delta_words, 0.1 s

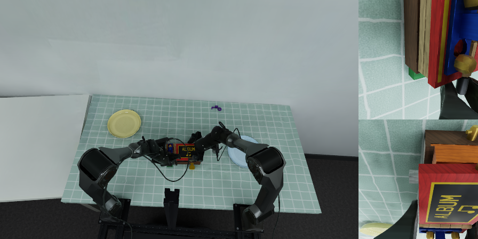R 84 958 412, -50 87 2, 1 3 -100, 86. L -3 967 352, 48 88 2, 88 -48 -3, 21. Camera 1025, 2 85 53, 100 -3 0

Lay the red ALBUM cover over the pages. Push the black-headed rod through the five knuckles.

R down 2 near 7 tipnear 1 ccw 1 close 12 L right 2 up 1 near 20 tipnear 3 tipright 1
